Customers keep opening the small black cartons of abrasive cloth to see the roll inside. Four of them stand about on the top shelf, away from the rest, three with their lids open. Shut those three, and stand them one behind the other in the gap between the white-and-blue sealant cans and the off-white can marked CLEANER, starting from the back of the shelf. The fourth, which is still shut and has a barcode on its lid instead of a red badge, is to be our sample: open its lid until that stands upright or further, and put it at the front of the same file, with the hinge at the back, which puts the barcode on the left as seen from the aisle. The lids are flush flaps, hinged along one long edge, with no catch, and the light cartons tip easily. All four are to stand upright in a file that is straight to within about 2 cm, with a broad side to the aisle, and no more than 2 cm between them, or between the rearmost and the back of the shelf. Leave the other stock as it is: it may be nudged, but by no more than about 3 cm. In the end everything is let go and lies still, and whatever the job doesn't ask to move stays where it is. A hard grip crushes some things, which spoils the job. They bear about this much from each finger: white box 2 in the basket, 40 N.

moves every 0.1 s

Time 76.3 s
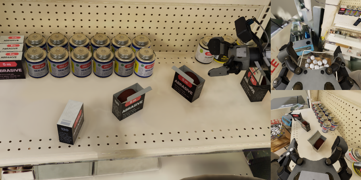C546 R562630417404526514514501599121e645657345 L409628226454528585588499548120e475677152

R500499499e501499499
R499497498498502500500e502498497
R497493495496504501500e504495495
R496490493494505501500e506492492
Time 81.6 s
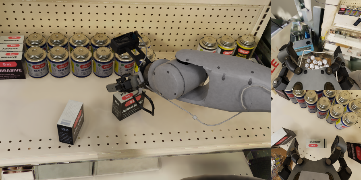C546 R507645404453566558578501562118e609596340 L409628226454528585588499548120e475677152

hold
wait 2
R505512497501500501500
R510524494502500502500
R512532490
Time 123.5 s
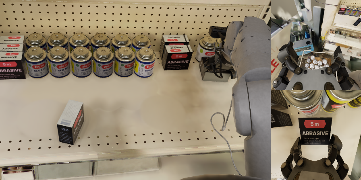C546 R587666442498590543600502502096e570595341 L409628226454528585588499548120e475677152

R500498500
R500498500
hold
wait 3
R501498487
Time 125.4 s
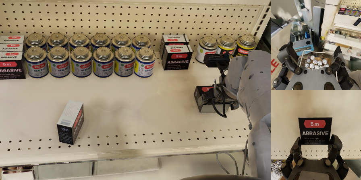C546 R578666405494590543599501512096e565585306 L409628226454528585588499548120e475677152

R496503489
R499507489
R500505492500499500524
R499502497500499500524e514496497
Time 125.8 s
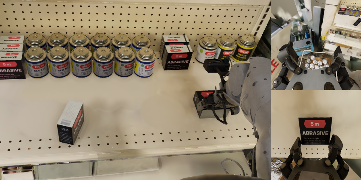C546 R578667402493590543599501513106e567584303 L409628226454528585588499548120e475677152

R500501500500500500520e517495499
R498501500500500501505
R499501503492500500500
R499502505485500498500
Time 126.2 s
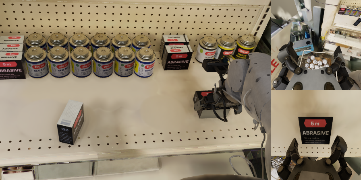C546 R578667402494593536599501513119e571583306 L409628226454528585588499548120e475677152

R500501510483500498500e514501541
R499502510482500498500e514504543
R498502508490500500500
R499503507491500499500
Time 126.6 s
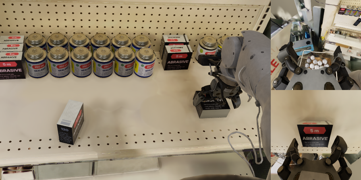C546 R577667405496599516599501513119e574584319 L409628226454528585588499548120e475677152

R500502505487500498500
R499502507489500499500
R499502507489501499500
R499502507487501498500
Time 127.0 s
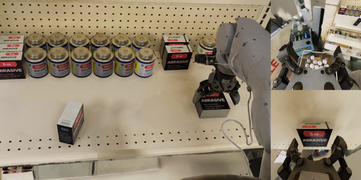C546 R577667406499600499599501513119e575588330 L409628226454528585588499548120e475677152

R499503507489500499500
R499503505495500500500e509506515
R499502502e508501505
hold
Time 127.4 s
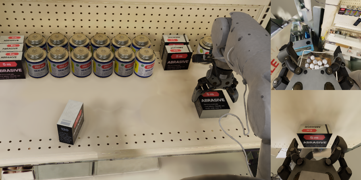C546 R577668408501600492599501513119e576591336 L409628226454528585588499548120e475677152

hold
hold
R500503500
R500506500500502501500
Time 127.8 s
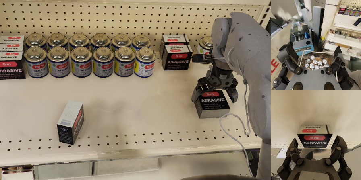C546 R577668408500600492599501513119e576591336 L409628226454528585588499548120e475677152

R500505500
R500502500500500500460
R500501500500500500460
R500500500500500500460
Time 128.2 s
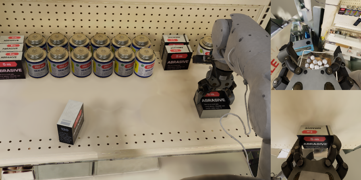C546 R577669408500600492599501512090e577591336 L409628226454528585588499548120e475677152

R500500499500500500460
R500496499500500500460
R500491499500500500460e508498499
R500492500500500500460e508498499
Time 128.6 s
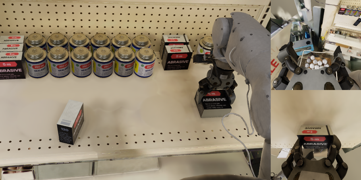C546 R577667408500600492599501512090e578590336 L409628226454528585588499548120e475677152

R498496501
hold
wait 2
R496495507508500501490
R491491513515500502490
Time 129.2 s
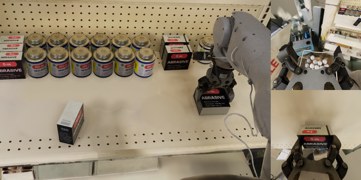C546 R576666410498600499599502512090e579589334 L409628226454528585588499548120e475677152

R488489514517500502490
R488490514518500502490
R488492513518500502490
R488492512517500502490
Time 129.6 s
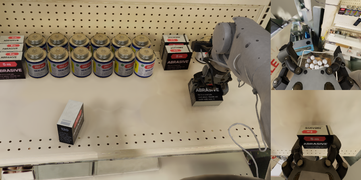C546 R571663416495597525599502512090e577585324 L409628226454528585588499548120e475677152

R488493513517500502490e502493479
R488493513518500502490e503494480
R488494512517499502490
R488494512517499502490
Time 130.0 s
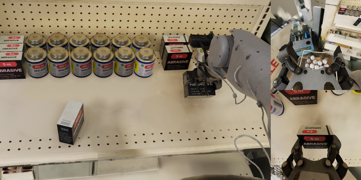C546 R567660423492587549599502513090e577583317 L409628226454528585588499548120e475677152

R488495513517500502490
R488496512517500502490
R489497512517500502490
R489497512517500502490
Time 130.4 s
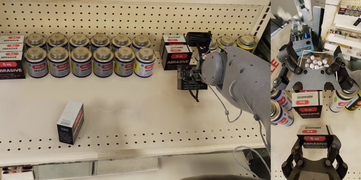C546 R562658429489571570599502513090e575583313 L409628226454528585588499548120e475677152

R488498512517500502490
R488500512517499502490e497501503
R489501512517499501490e497502508
R490503512516500502490
